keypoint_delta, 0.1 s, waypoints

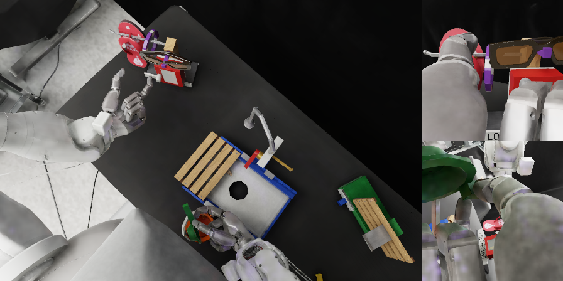R -44 862 -27, -98 -4 17, -5 -86 -50, 11, tips -38 -89 191, -36 -106 191, -19 -80 96, 0 -82 92, 20 -87 81. L -203 802 350, 35 -44 83, 77 63 1, 69, tips -52 63 200, -51 142 200, -17 78 100, 1 80 93, 21 83 84. Camera 998, 0 98 21, 100 0 0

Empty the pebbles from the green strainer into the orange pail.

R503508495502476507505495520t500500500i500500500l500500500 L500500500505504500498498500t500501500i501499500r500500500
